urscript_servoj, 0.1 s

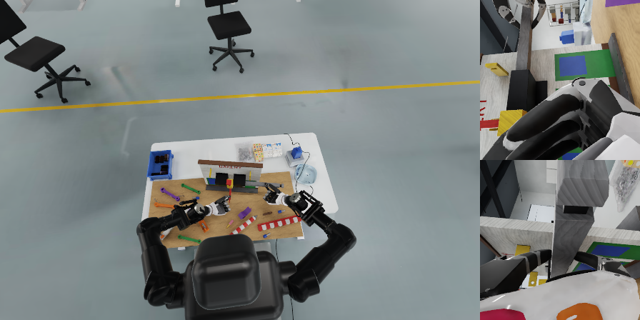R joints 52 -47 15 84 64 -27 -17, 474 -173 193, 80 60 -1, 5 -8 -100, 19, tips -24 124 188, -26 165 195, -32 130 140, -50 131 137, -69 135 136. L joints -57 16 5 -72 -62 15 7, 433 19 123, 65 -76 4, 11 3 -99, 5, tips 24 133 186, 25 162 191, 33 132 138, 50 134 137, 68 137 134. Camera 8 -25 1314, 49 -1 -87, -2 -100 0
servoj([0.9114, -0.8128, 0.2553, 1.4609, 1.1122, -0.4765, -0.3001]) # right
rq_move(207) # right
set_thumb([-0.024, 0.124, 0.188]) # right
set_index([-0.026, 0.165, 0.195]) # right
set_middle([-0.032, 0.130, 0.140]) # right
set_ring([-0.050, 0.131, 0.137]) # right
set_little([-0.069, 0.135, 0.136]) # right
servoj([-0.9948, 0.2846, 0.0823, -1.2610, -1.0863, 0.2666, 0.1154]) # left
rq_move(241) # left
set_thumb([0.024, 0.133, 0.186]) # left
set_index([0.025, 0.162, 0.191]) # left
set_middle([0.033, 0.132, 0.138]) # left
set_ring([0.050, 0.134, 0.137]) # left
set_little([0.068, 0.137, 0.134]) # left

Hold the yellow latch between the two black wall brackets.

servoj([0.9173, -0.8008, 0.2582, 1.4608, 1.1171, -0.4871, -0.2981]) # right
rq_move(255) # right
set_thumb([-0.024, 0.123, 0.188]) # right
rq_move(255) # left
set_thumb([0.024, 0.132, 0.187]) # left
